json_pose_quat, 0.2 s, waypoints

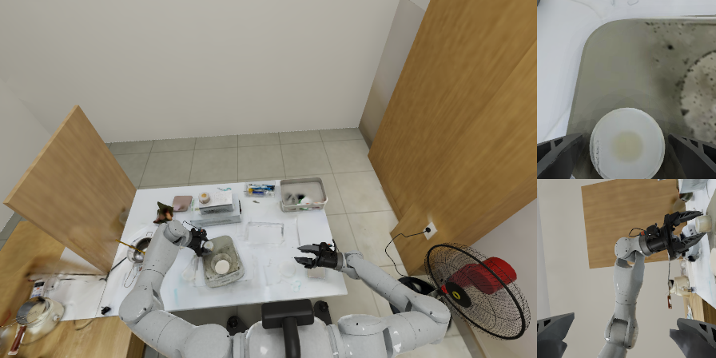R 346 -101 192, 21 96 18, -13 20 -97, 71. L 490 316 46, 15 -44 -88, -95 -31 0, 58. Camera -76 45 1201, 64 -4 -76, -8 -100 -1
{"right": {"position": [0.346, -0.101, 0.192], "rotation": [0.766, -0.630, 0.122, -0.015], "gripper": 0.071}, "left": {"position": [0.490, 0.316, 0.046], "rotation": [0.140, 0.786, -0.569, 0.196], "gripper": 0.058}}

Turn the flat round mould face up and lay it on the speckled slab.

{"right": {"position": [0.347, -0.101, 0.192], "rotation": [0.764, -0.635, 0.117, -0.017]}, "left": {"position": [0.486, 0.321, 0.056], "rotation": [0.142, 0.785, -0.569, 0.197], "gripper": 0.060}}
